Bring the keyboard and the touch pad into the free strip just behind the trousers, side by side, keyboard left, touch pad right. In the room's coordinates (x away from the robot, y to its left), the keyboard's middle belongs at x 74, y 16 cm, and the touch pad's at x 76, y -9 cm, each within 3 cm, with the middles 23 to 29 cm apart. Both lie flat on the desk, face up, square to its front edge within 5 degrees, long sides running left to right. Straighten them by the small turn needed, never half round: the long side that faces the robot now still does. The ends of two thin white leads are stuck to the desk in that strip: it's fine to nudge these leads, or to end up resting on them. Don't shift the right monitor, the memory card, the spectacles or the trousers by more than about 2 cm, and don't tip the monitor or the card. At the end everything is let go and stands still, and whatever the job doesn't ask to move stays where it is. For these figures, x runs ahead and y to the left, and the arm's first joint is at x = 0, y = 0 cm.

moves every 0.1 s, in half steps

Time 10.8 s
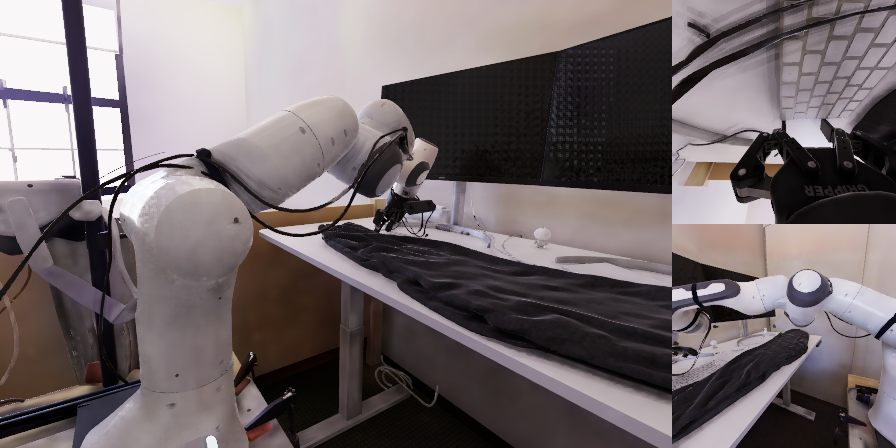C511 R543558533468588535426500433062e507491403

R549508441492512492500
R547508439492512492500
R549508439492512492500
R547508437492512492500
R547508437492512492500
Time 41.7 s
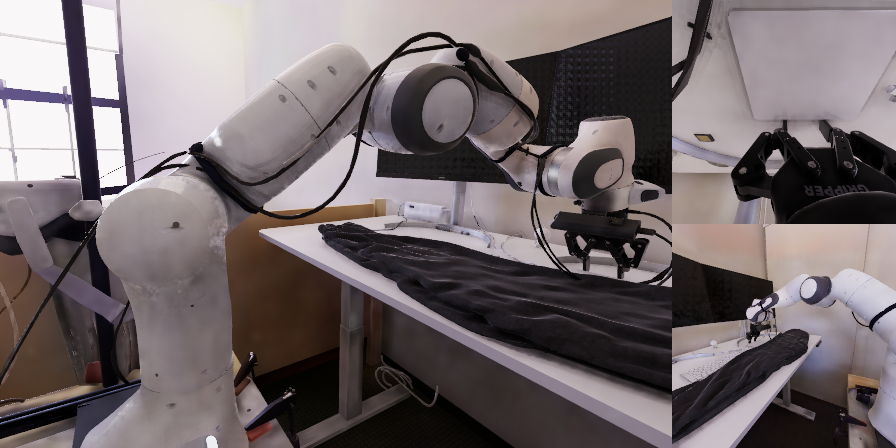C511 R653559424528594519443500582058e524480368

R504500500
hold
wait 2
R506486502
R510472506
R510456502500516500500
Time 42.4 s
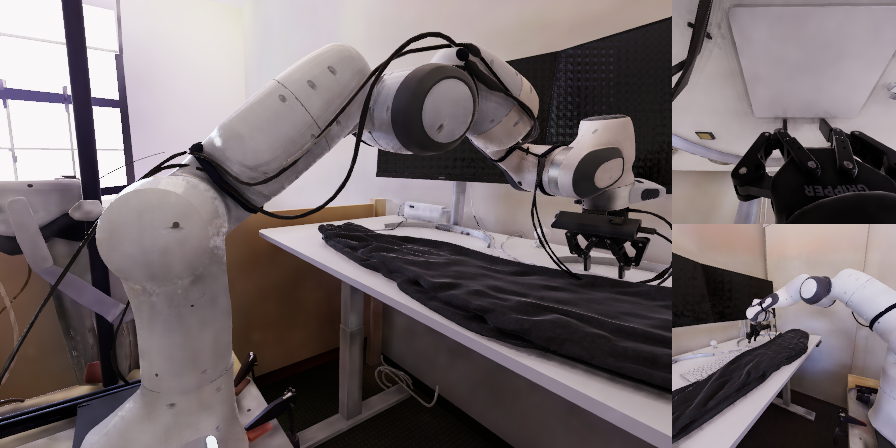C511 R654557424529594520443500583058e524480368

R508442498500530502500
R500444488498546504500
R496448482496554506500
R492456476494558506500
R492464470492560506500
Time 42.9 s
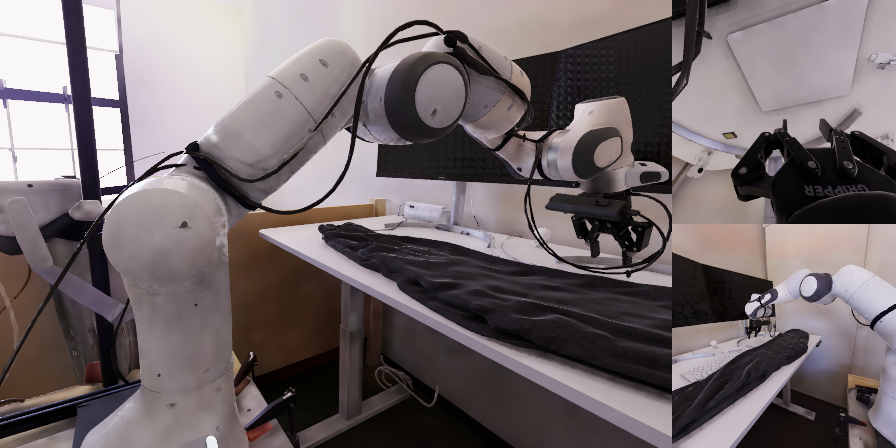C511 R655550422532593515464497593058e522477369

R493470462492560506500
R493474456492562506500
R493476452492562506500
R493478450492562506500
R493480450492562504500
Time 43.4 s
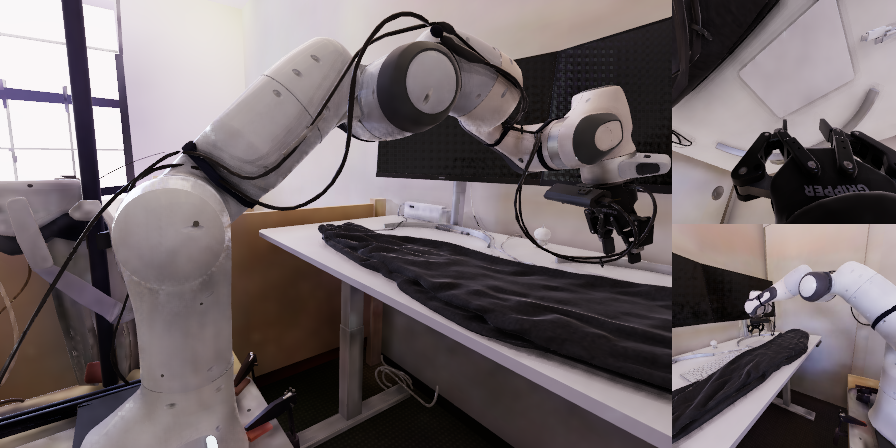C511 R654546414532595502503496600058e520475372

R493484452492560504500
R493488452492560504500
R491490452492560504500
R493494454492562504500
R495498456492562502500
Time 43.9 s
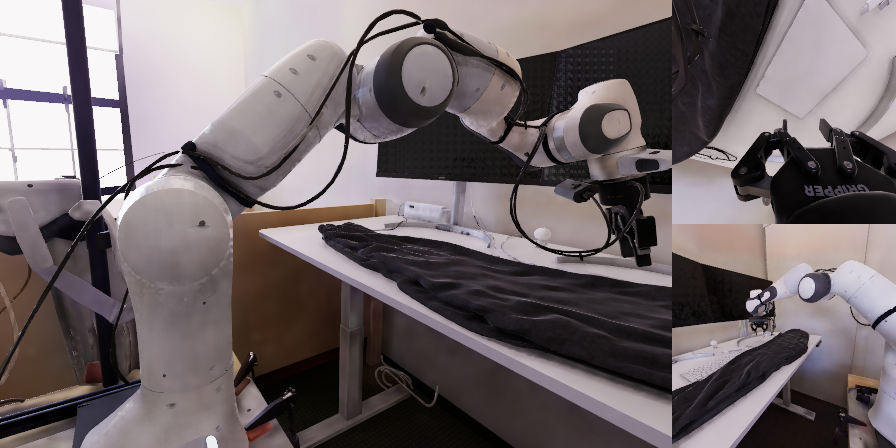C511 R652545404527596492538497592058e520476372

R497504458492562502500
R499512462492560502500
R502516468492558502500
R504516476492554500500
R504514486494544500500
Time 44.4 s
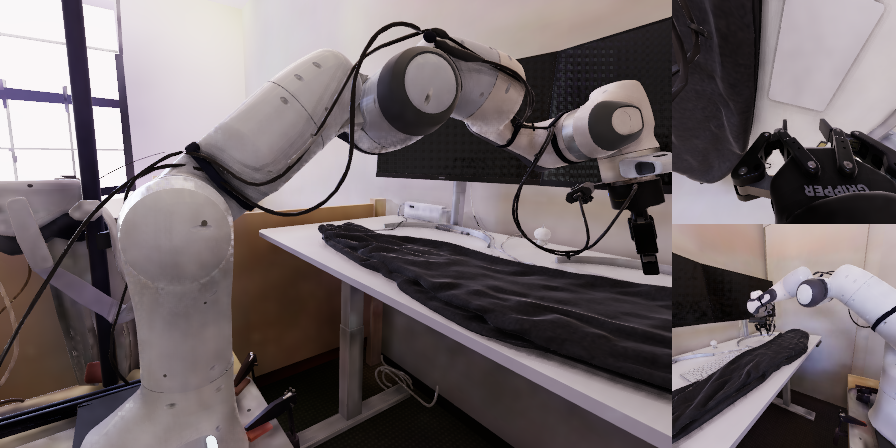C511 R651547395520596483567499574058e522479373

R504514494494536500500
R502512498496530500500
R502512500496528500500
R500512500496526500500
R500512500496526502500
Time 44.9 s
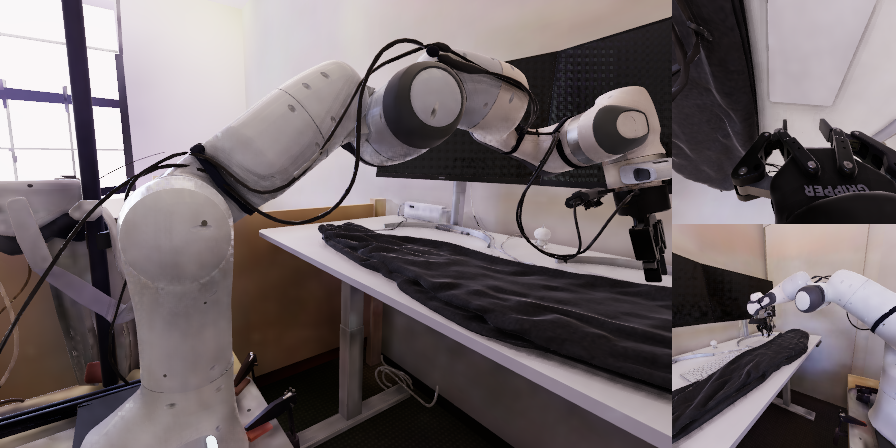C511 R651549393518596480578499563058e524483373

R500510502496520502500
R500506508496514500500
R502504510498510500500
R500500510498508500500
R498498510498506500500
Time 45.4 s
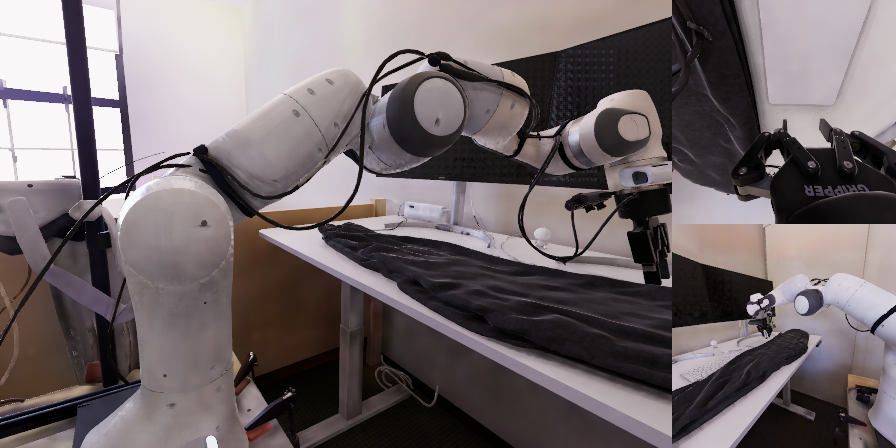C511 R651551392516596478582499557058e525487373

R498498508496506502500
R500496510
R506492512e506518504
R510488510e502508502
R508486506e498498500
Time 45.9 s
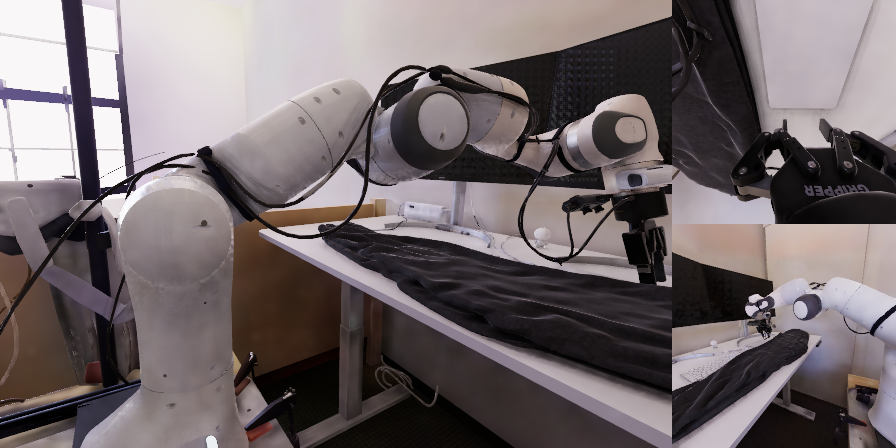C511 R651552393514596477583501555058e527491374

R504486500e496490500
R502490496e494484498
R500494494
R498498494e494484498
R498502496e494484500
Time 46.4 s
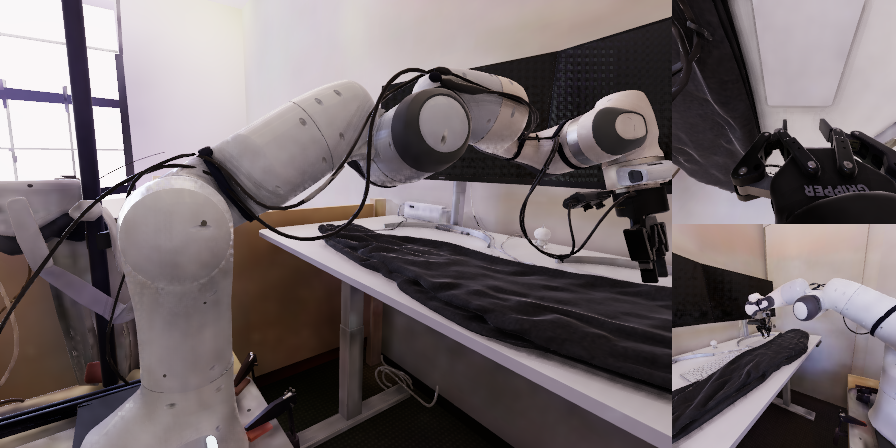C511 R651550393515596477583500555058e527491374

hold
Re494484500
Re494484500
R496502500e494484500
Re494482500
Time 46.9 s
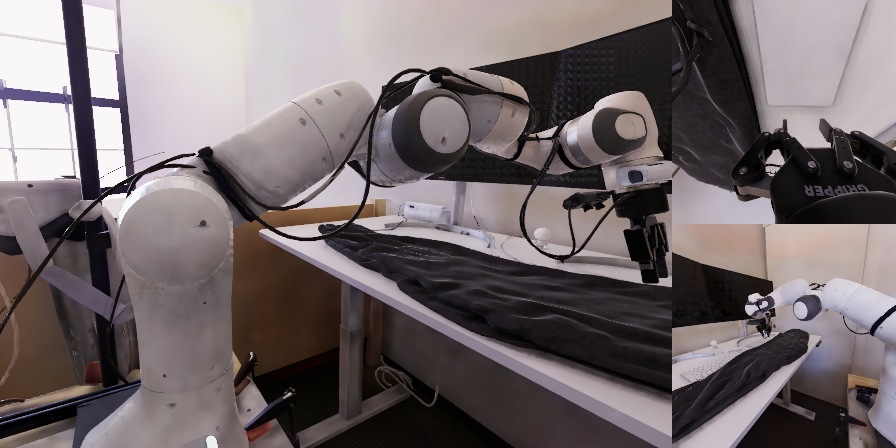C511 R651551393515596476583501555058e527491374

hold
hold
hold
hold
R500496502
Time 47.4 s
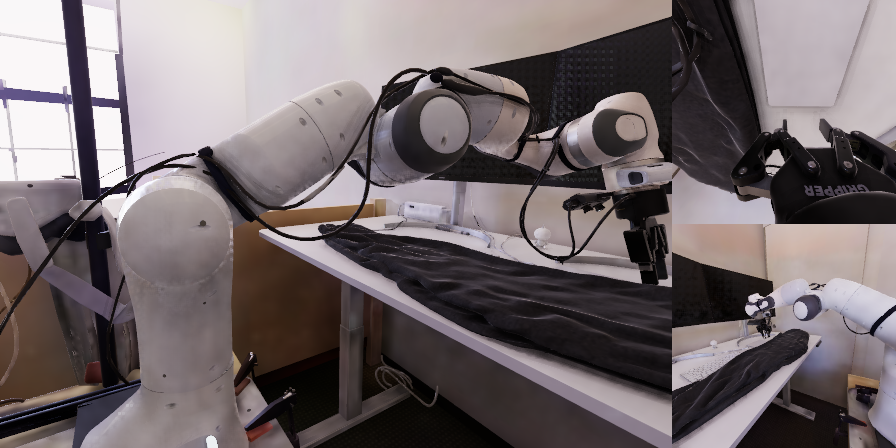C511 R651551393514596476583501555058e527491374

R500496502
R500496500e494484502
Re494486502
Re494486502
Re496488502
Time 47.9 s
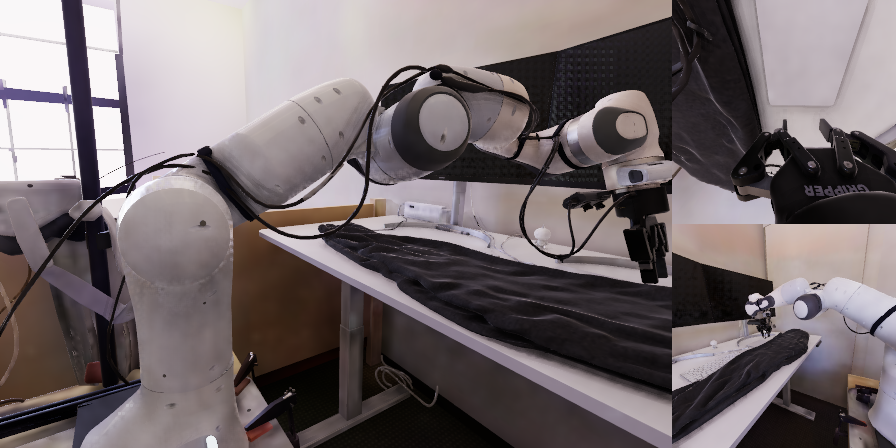C511 R651550393514596476583501555058e527491373

Re496490502
Re496490502
Re496490502
R502514500e496488502
R502526498e494488502
R500534498
R498536498
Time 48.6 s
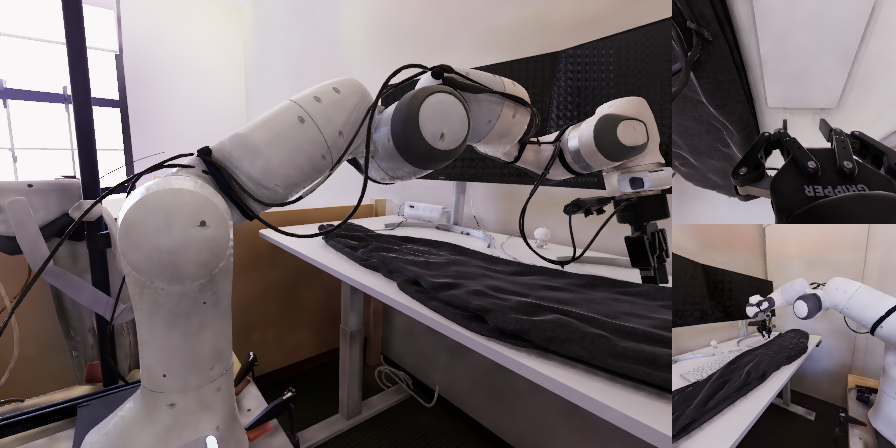C511 R651554392515596477583501555058e527490373

R498530500500502500500
R498524500
R498520502
R498520502
R498514502
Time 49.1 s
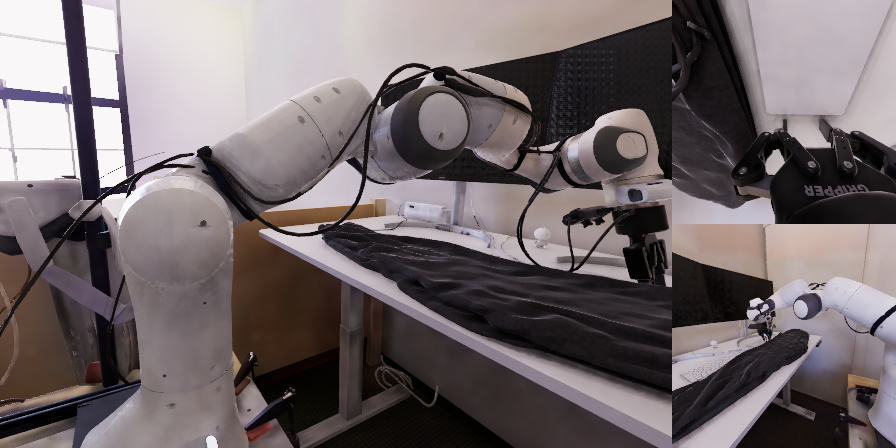C511 R651559392514596477583501555058e527490374

R498508502
R498500504
R496500508
R490500516
R484500524
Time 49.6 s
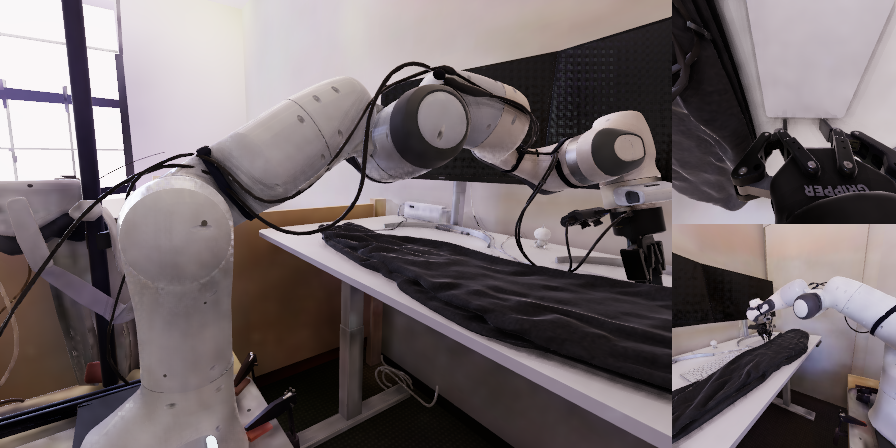C511 R651560393514596477584501555058e526489374

R480500528500502498500
R476500528
R474500528500504500500
R472500526
R474500526498504500500
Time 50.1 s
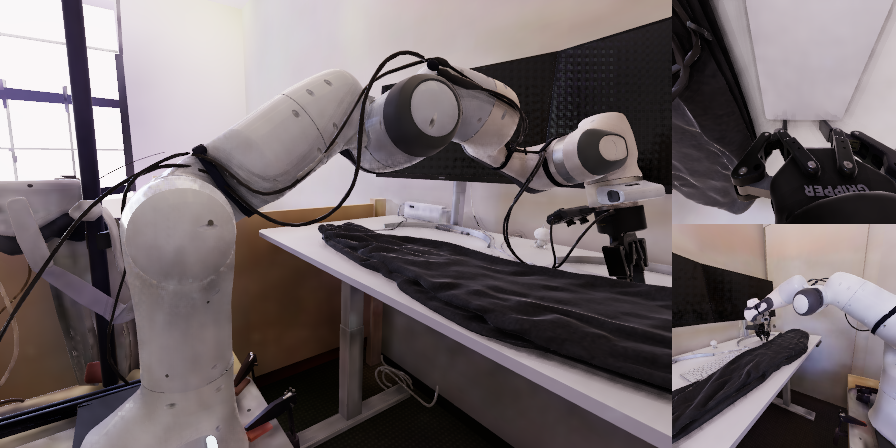C511 R647560398515596477584500554058e524486376

R476500526498504500500
R478500524
R480500522
R482500520
R482500520
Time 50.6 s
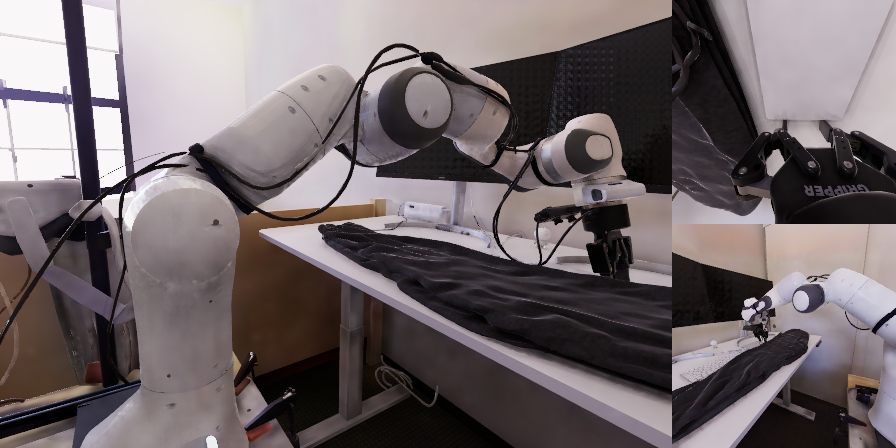C511 R644560403514596477585500552058e522483378

R482500522
R478500530
R480500530
R481502536
R479504540
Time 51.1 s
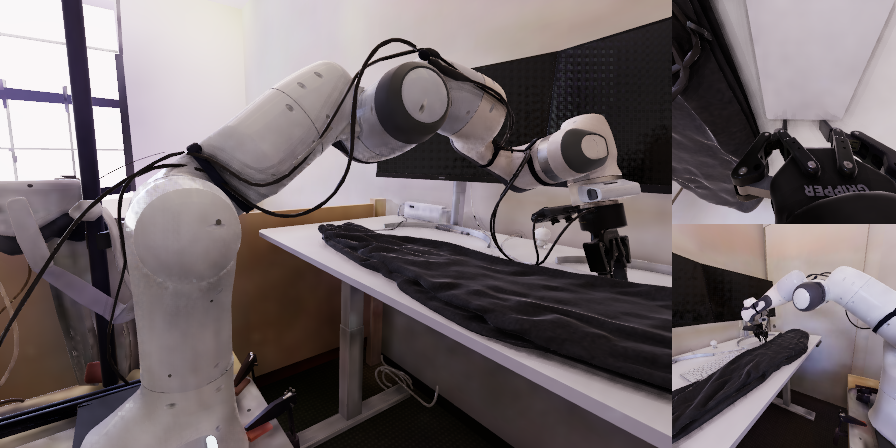C511 R642559403515596475586500552058e521482379

R479504542
R481504542
R481506542
R481506542
R483506542
R485504536
R488504532
R492502526
R492502526
R492502526
R492502526
R492502526
R492502526
R492502526
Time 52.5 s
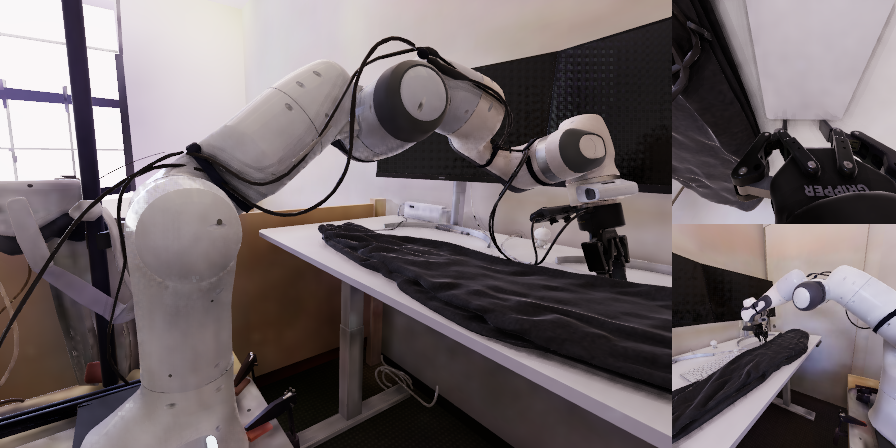C511 R642559403515596475586500552058e520481379

R492502526
R494502516
R498502506
R500502502
R500502502
R502488498
R504474494
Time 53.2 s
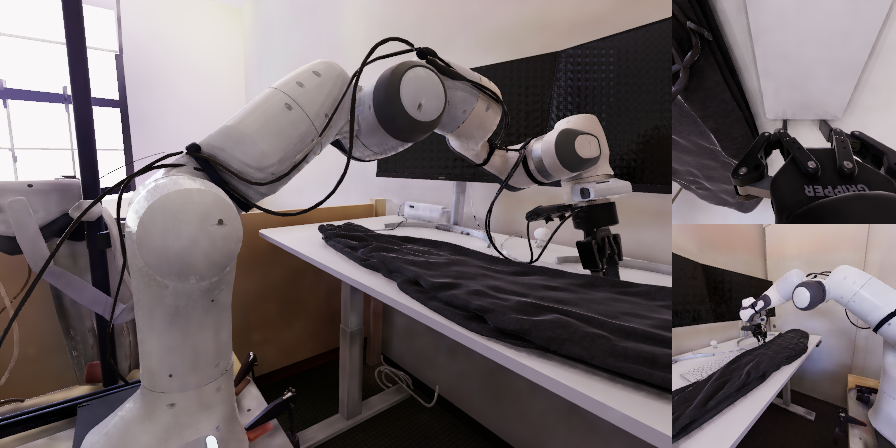C511 R641559406515596476585500552058e519480380

R500432494500496500512
R496390492498490500512
R478362488496478498509
R462346481492468498500
R434364473490460496500
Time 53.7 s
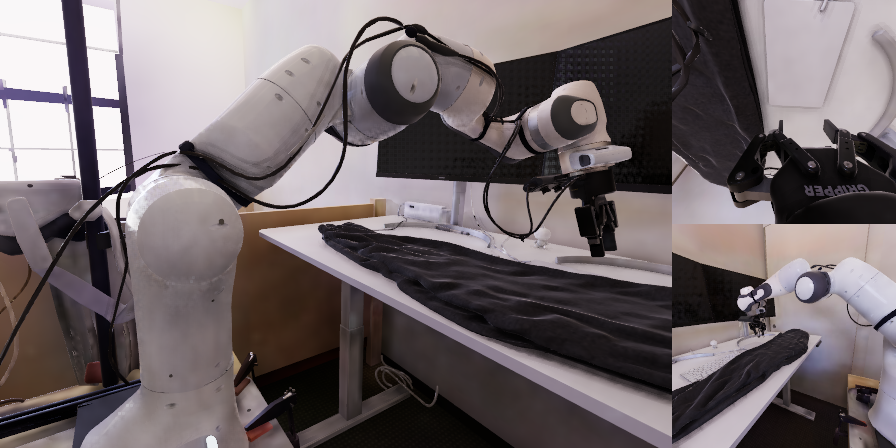C511 R639540410518596480580498560070e515473379

R405386465486454496500
R409432463486460496500
R423468461488466496500
R445494461490474494500
R465506459492478494500
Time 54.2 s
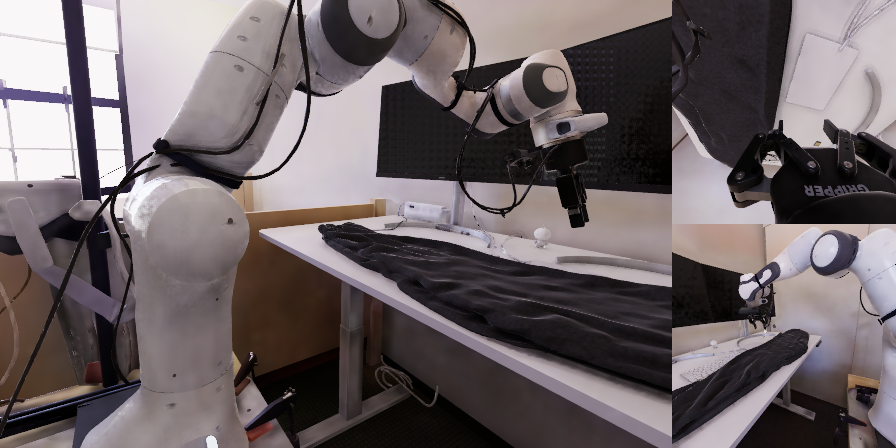C511 R625529410522595480567500574070e502456375

R477506460492482494500
R483500462492482494500
R487494464492484492500
R491492466492484492500
R498490468494488492500
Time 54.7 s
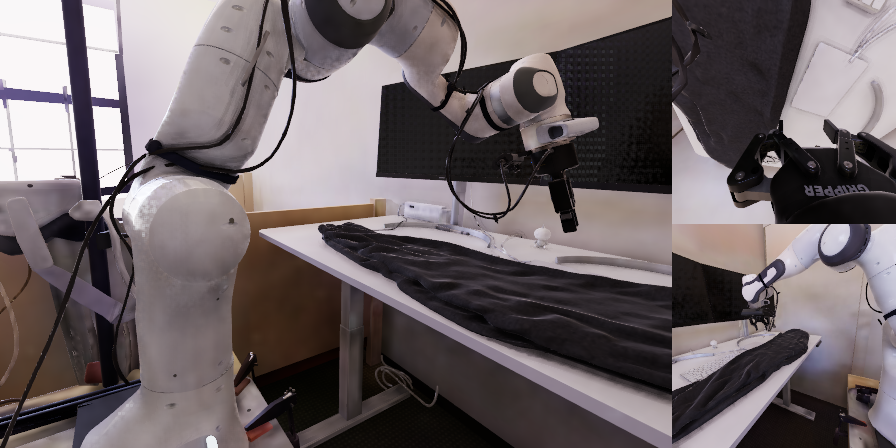C511 R621530409524595481561500579070e497451372

R504490468494490492500
R510490468494492492500
R512490468494494492500
R514490470494494492500
R516490470494494492500
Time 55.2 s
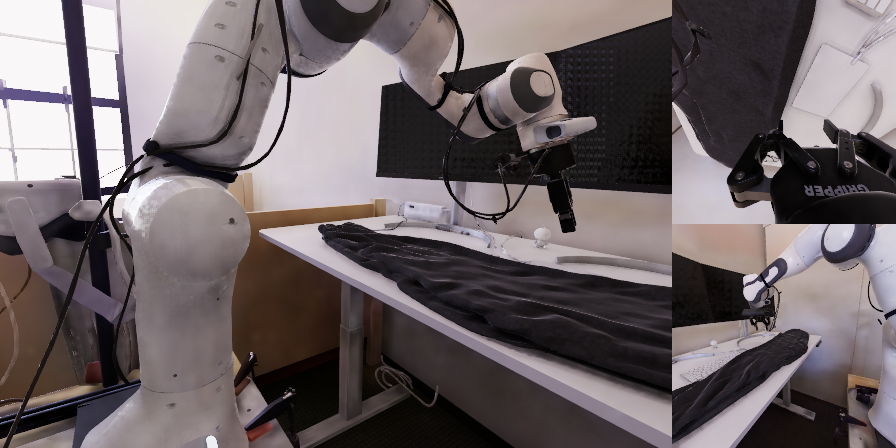C511 R620530408526595481560500580070e496450371

R512490472494496494500
R510494478
R506496488
R502498496
hold
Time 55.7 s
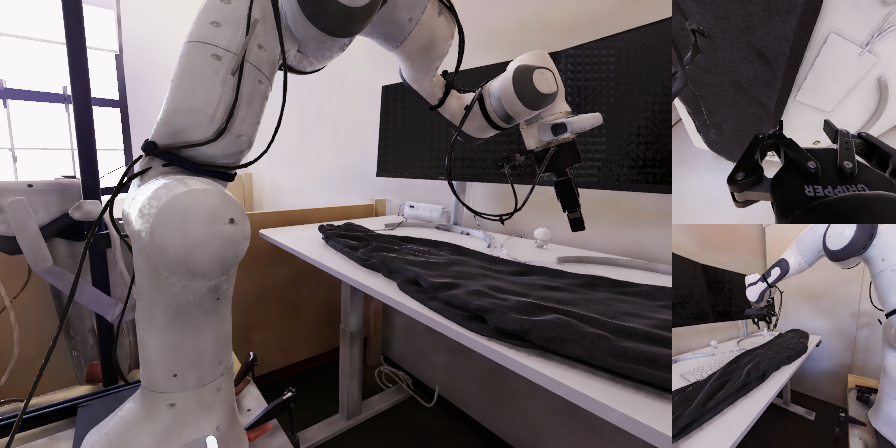C511 R621529405528594480558500581070e495449370

hold
hold
hold
hold
hold
hold
